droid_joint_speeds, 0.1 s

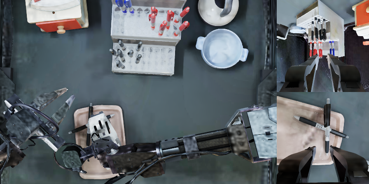R joints 14 39 -24 -18 61 4, -91 99 63, 21 29 -93, 92 27 29, 26. L joints -39 -18 49 71 76 -116, 6 163 219, 67 -63 -39, 69 72 2, 15. Camera 1 1 852, 2 -1 -100, 1 -100 1

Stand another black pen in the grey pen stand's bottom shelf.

[-0.05, 0.13, -0.18, 0.10, 0.08, -0.19, 0.55, 0.00, -0.01, -0.02, -0.02, 0.01, 0.04, 0.77]
